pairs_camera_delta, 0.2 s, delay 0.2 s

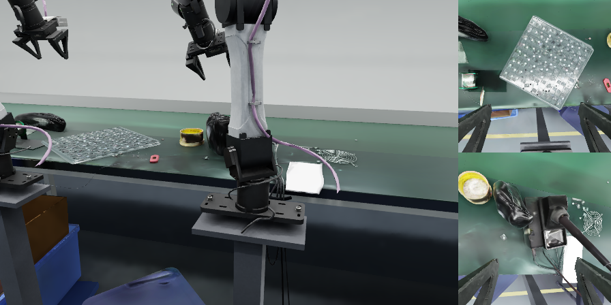R -32 -221 901, 30 69 66, 95 -23 -20, 78. L -524 -288 972, 13 70 70, 97 7 -25, 90. Camera 337, 0 -95 -32

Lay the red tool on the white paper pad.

R: position x=-34 y=+25 z=+15 rotation rx=-2.9 ry=+1.1 rz=-0.4 grip=-12
